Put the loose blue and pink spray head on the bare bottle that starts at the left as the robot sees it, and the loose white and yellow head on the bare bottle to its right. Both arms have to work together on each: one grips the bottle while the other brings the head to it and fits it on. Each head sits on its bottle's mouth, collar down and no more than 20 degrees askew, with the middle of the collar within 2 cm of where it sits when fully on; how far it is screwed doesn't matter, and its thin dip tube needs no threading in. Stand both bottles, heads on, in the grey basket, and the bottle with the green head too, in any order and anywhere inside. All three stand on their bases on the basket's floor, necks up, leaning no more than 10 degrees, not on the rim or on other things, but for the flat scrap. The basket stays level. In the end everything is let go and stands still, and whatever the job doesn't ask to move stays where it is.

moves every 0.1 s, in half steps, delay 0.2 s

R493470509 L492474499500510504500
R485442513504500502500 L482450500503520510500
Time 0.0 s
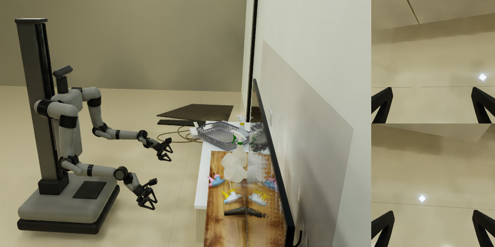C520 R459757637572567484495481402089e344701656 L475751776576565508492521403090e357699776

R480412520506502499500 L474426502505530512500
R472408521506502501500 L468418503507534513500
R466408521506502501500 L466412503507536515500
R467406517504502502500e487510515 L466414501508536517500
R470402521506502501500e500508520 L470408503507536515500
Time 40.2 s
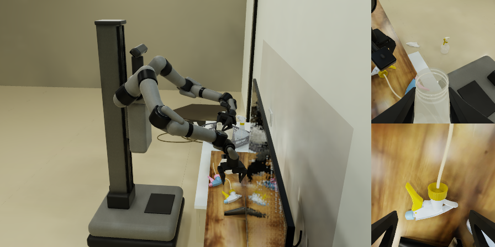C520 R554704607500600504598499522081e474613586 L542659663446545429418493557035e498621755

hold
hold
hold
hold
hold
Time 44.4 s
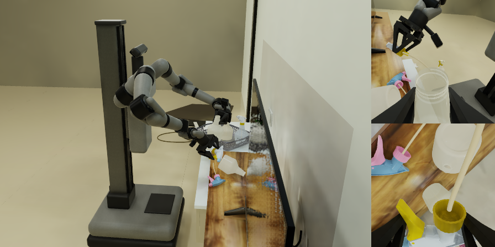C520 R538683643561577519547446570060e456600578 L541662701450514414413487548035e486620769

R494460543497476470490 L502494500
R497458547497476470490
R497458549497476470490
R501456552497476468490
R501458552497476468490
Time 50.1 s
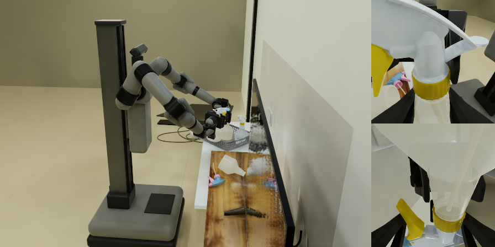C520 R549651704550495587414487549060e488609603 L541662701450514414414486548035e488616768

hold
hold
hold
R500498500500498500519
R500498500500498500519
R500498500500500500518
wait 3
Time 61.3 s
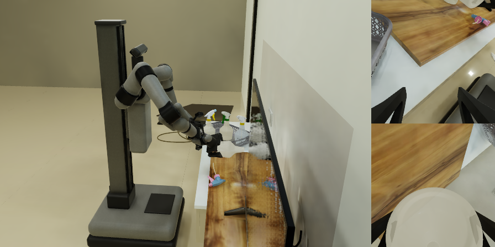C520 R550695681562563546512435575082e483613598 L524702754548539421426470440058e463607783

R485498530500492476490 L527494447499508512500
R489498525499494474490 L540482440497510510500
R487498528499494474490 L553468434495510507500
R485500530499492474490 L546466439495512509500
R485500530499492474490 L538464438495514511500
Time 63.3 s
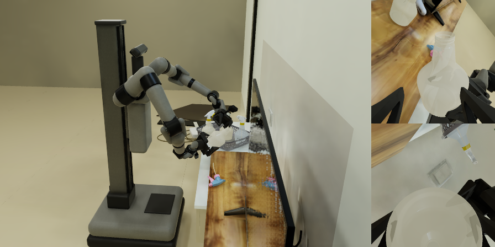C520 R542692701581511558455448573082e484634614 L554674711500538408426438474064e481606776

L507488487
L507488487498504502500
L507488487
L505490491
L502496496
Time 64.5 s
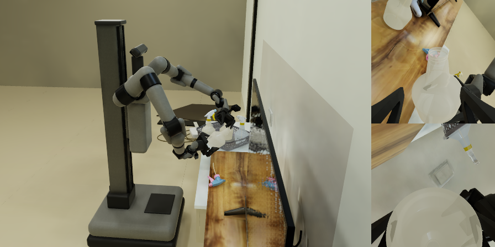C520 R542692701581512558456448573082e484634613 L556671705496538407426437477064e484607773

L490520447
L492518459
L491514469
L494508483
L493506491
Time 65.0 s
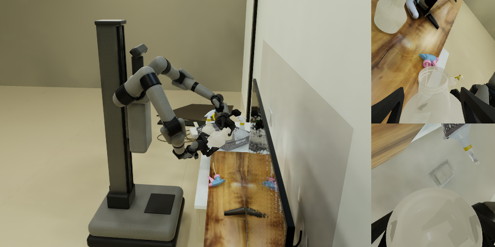C520 R542692701581512557456448573082e484634613 L555674693496537407426437478064e487611771

L493506495500500504460
L493506495500500504460
L495504494500500502460
L495502494500500500466
L498502496500500500467
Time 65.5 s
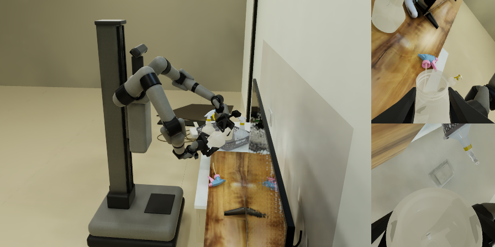C520 R542692701581512557456448573082e484634613 L555675692495537407427436478035e487612770

L498502498500500502467
hold
R500498500500500500514
R500498500500500500509
R500498502500498500508
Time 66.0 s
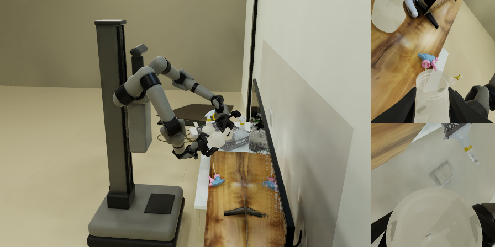C520 R542692701581512557456448573082e484634613 L554675692495537407427436478034e487612770

hold
L504496504
L502496504
L500496502
R478494486
R457492470
R439492456
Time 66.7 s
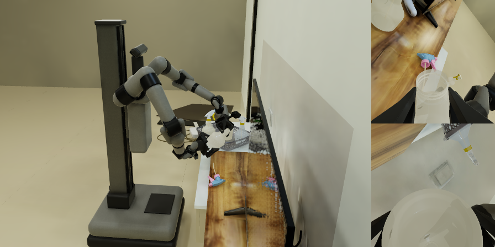C520 R541692700581512558456448573089e484634613 L554676691494537407427435478034e487612770

R439494452
R457494456
R471502451499512512500 L498494496495506492490
R478502444502518524500 L493492493492514485490
R488508445503520532500 L487488487488522479490
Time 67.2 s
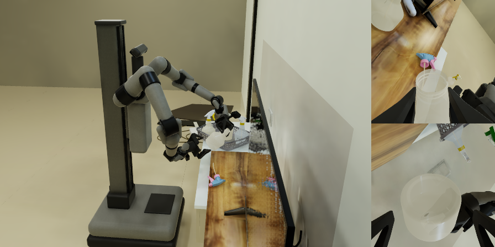C520 R529691692580513558456447572089e480630605 L554676691494537407427435479034e487612770

R505516447502522534500 L482488486488524477490
R510514457503520534500e478480466 L482486482486526477490
R514508460505520534500e478478466 L482486482486526477490
R511512455504522536500 L482486482486526477490
R503516455504520536500 L482488484486526477490
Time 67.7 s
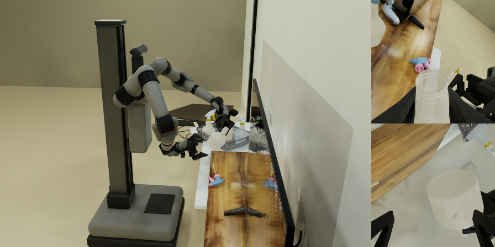C520 R528692682583533545485435575089e476625598 L551673688483530406413450499034e487615770

R512510457503522534500 L482490484486526477490e503530490
R513512454503522534500 L482488482486526477490
R510514457502522534500 L478490480486528477490
R509514455502522536500 L478490480486528477490
R510512457504520536500 L482488484487526475490
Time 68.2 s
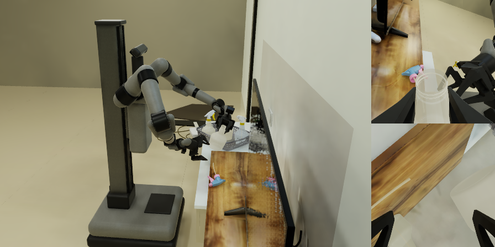C520 R530695673576556534519432571089e473620591 L547669684468524408408471524034e488620767

R509510455503520534500 L480488484488526477490
R505514453502522536500 L480488484486526477490
R504514457502522536500 L482488484486526477490
R508512459504520536500 L487494489491516487490
R506512459504520536500 L493498495498506496490
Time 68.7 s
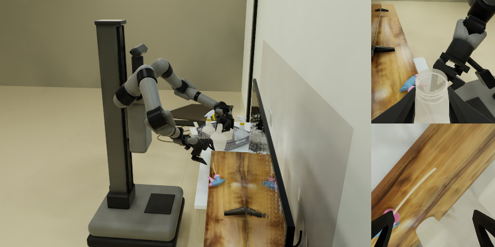C520 R533698664560576524551440562089e470615587 L543666681453522414412494547034e490625763

R506512457502522536500 L496502500
R502512460502520536500
R504512459504520536500 Le506486497
R505514453504522536500 Le508484497
R505516453502522536494
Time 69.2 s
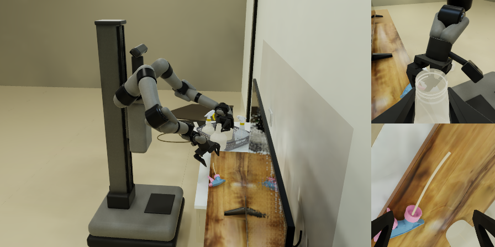C520 R535700657538590520576457548089e470612586 L542666679450522416414499551034e491626762

R502516458502520536494 L504494500
R497512474502512524500 L502496500
R498508482502510520500
R492512485505510526500
R502510478502512524500
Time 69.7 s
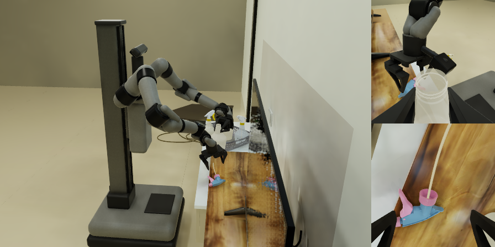C520 R538702647518597518591477534084e470611585 L542666679450522416414499551034e492625761

R499508486501508514500 Le506486497
R493508495501506514494 Le508484497
R493508495502506516494 L504496500
R501506488502508516500 L506496499
R499506488504508518500
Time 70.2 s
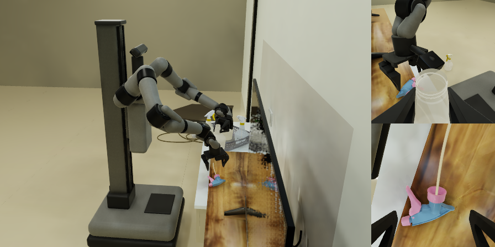C520 R538704643506598519596489526080e472612586 L541666680449522417415498552034e492623761

R497506488504508518500
R495506494501504510500
R492504503
R492504505
R492504503
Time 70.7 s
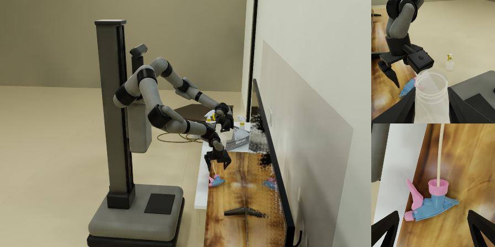C520 R539704640498598520598498521078e473613587 L542666680450522416414499551034e493623761

R492504501
R492504501
R494502501
R496502502
hold
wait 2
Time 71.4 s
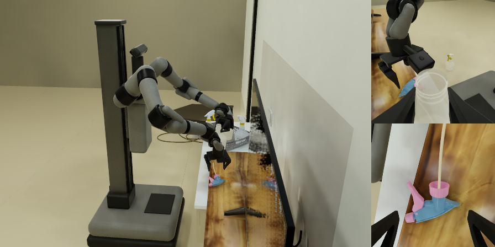C520 R539705641497598521598498521078e473613587 L542666680450522417414498551034e493623761

hold
R496522502
R493544507
R491564511
R494566517502502500500
R498552516
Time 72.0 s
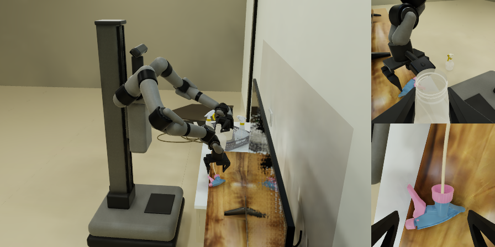C520 R538710641496598520598500520078e474616588 L542666680450522417414498551034e493623761

R502538516
R507516509
R507504505
R508496501500498496460
R508496499500498496460
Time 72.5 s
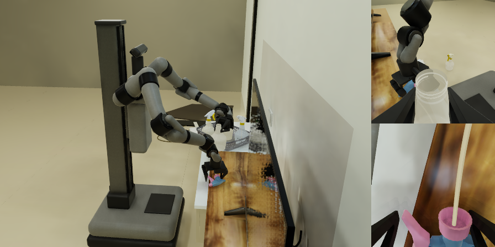C520 R536721644494598521598501519078e475624591 L542666680450522417414498551034e493623761

R506496499500500498460
R504498500500500498460
R502498500500500500460
R502498500500500500460
R500468500
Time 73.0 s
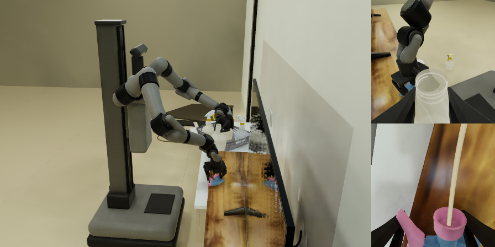C520 R536721644496598521598500520062e475623591 L542666680450522417414498551034e493623761

R500438500
R502446498 Le506486497
R497450490495496492490 Le506484497
R484442498495490488490 L502496500
R482450502497490488490 L502494500
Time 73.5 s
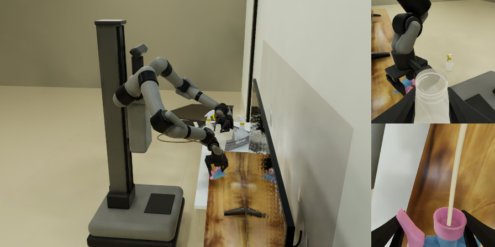C520 R538712646498598522598497522062e474618589 L541667680449522417414498552034e493622761

R498456500496488478490
R490464501493482471490
R475466511493476471490
R481462512493476469490
R487460507493478467490
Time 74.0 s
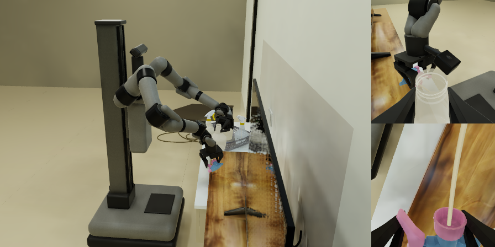C520 R533702649512597520592482536062e470611585 L542666680450522416414499551034e493621761

R485460510493478469490
R485462510493478469490
R489460511493478467490
R491460511493478467490 Le506488495
R493460511495478468490 Le506486495
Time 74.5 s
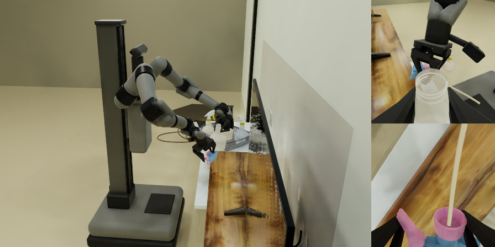C520 R529693654535592520573460556062e465604582 L542666680449522417414499551034e493621761

R497458510495478468490 L502498502
R495460511493476469490 L502496500
R495460515495476466490
R499458514495478466490
R501460514495478468490
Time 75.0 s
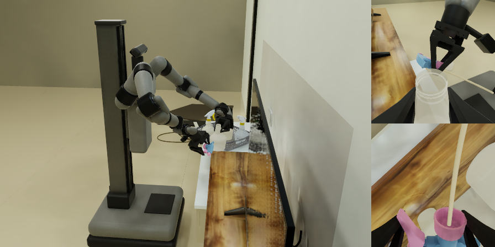C520 R527684659554580526545446571062e462599581 L542666680450522417414498551034e494620760

R503458514495478468490
R507458513495478466490
R507460511495478466490
R509460513495476468490
R511462511493476469490e507478507
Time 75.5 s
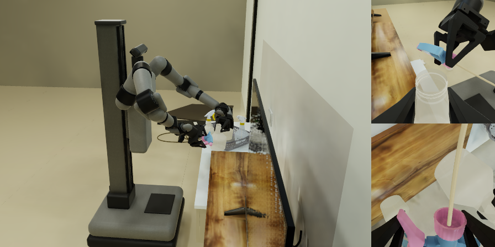C520 R527675664568563537512441580062e461595582 L542666680450522416414499551034e494620760

R513460513493476467490e509480509
R516458518495476466490 Le506488495
R518456520495476466490 Le506488495
R516462518495476468490 L502496500
R518462516495476468490 L504494500
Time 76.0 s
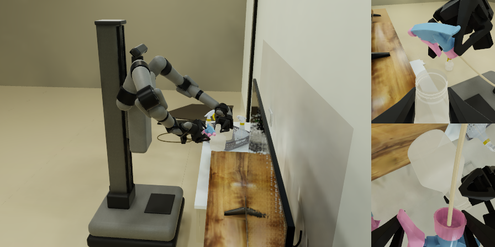C520 R530665668574545549478447582062e462592583 L541666680449522417414498552034e494619760

R522460518495476468490
R526458517495476466490
R530454519496476464490
R530454519497474466490
R530456519497474466490
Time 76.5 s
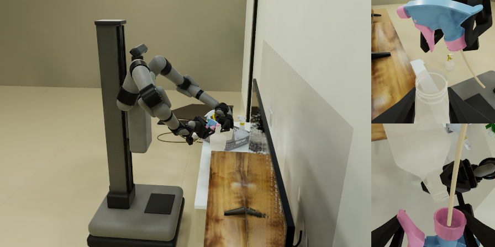C520 R534658672572528564448461576062e465591585 L542666680450522416414499551034e495618760

R532454519495476466490
R530456519495476466490
R528454521497474466490
R528458517497476468490
R517470512498486480490
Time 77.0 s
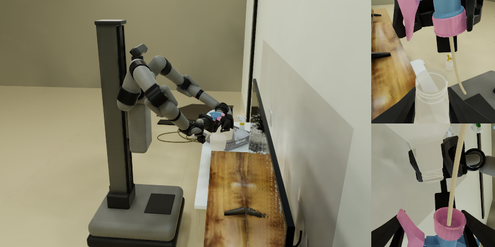C520 R541649676561512578424483563062e470591587 L542666680450522416414498551034e495618760

R514490515501492488490
R512500519501494492490 Le506490495
R516500518501496494490 Le506488495
R508504517502496496490
R509502513499496494490 L502496500
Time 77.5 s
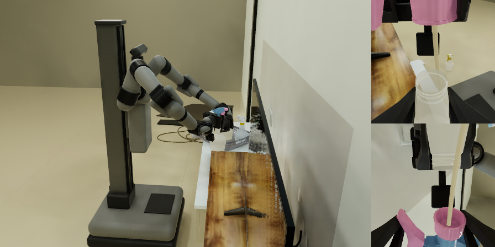C520 R546645680554506584416496555062e475593590 L541666680449522417414498552034e495618760

R507500513501496494490e518498516
R507500513e518496518
R505504514500496498490
R505496508
R504494502
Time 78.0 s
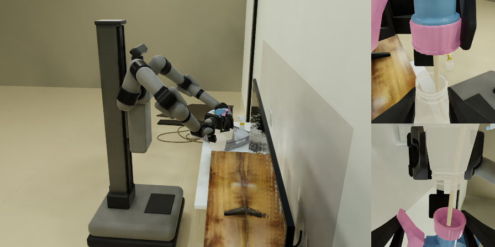C520 R547647683552504585414499552062e479595593 L542666680450522416414499551034e495617759

R502494500
R502494500
R502494500
R502494500
R502494500
R500496500
hold
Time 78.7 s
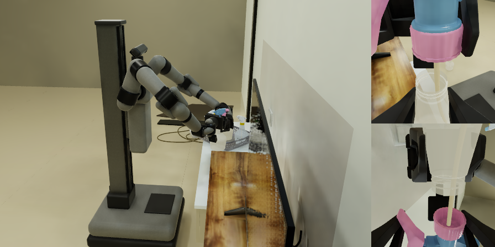C520 R548648684551504586414499551062e480595594 L542666680450522416414499551034e495617759

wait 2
R502508498
R502518498500500498490
R500528496
R498532498500500498490
R498524498e511506513
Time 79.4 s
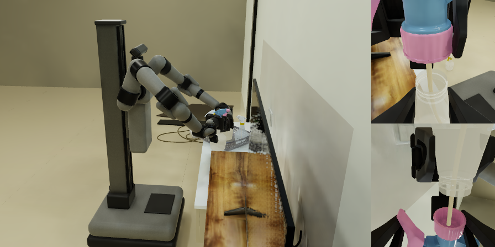C520 R549649683551503586414501551062e480596595 L542666680450522416414499551034e495617759

R498520500e514500515
R498518502
R504512502
R502514500
R502516500
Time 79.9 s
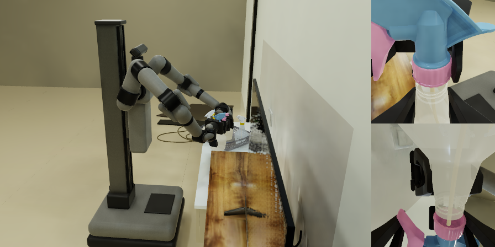C520 R548654683550503586414502550062e482599597 L542666680450522416414499551034e495617759

R500520500
R498516500e509500513
R500512496e507494511
R500506498
hold
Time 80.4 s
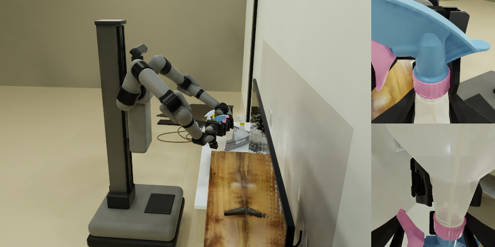C520 R548657683551502586414501551062e484600598 L542666680450522416414498551034e495617759

hold
hold
R500502500500500500517
R500500500500500500517
R500502498498500500516
hold
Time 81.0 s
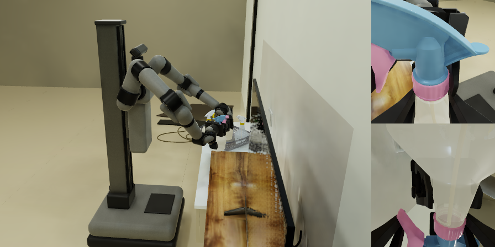C520 R548657683551502586414501551068e484600599 L541666680449522417414498552034e495617759

hold
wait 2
R488498479
R476498458
R465496437
R461494432
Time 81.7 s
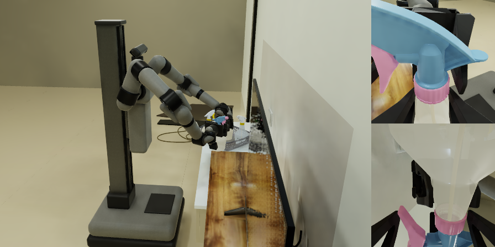C520 R547657681551503586414501551077e483599598 L542666680449522417414498551034e495617759

R471492451
R486496477 L506500516500490500490
R494494499e505490508 L511502531500478500490
R492496505e509490511 L515508551500466500490
R499494506 L514512561500462500490
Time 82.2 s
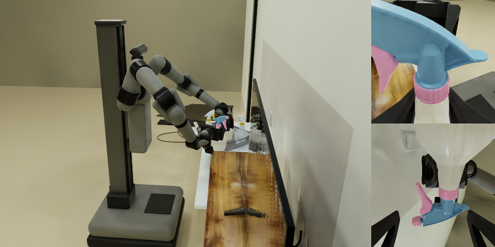C520 R542657669553504585415502553077e478596593 L543665681453522414412499548034e494616761

R502492504 L515514565500460502490
L515512565502460502490
L514512561502460500490
L514510561500460500490
L513512563500460502490
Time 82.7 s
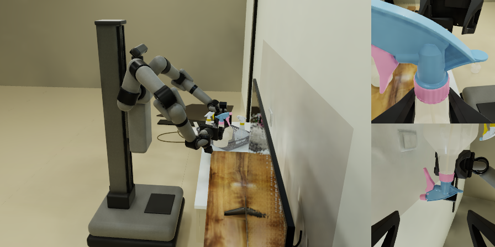C520 R541657670551503586414502551077e478595594 L549666695484522404401501516034e486610770

L513512563500462502490
L515512563500460500490
L514510561500460500490
L510512559498462502490
L512510561498460502490
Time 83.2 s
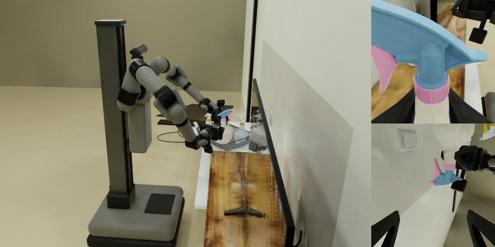C520 R541657670551503586414502551077e478595594 L554668710519522404402502481034e478605777

L515510563500460502490
L512510561500462502490
L514510561500460500490
L512510561500460500490
L510512561498460502490
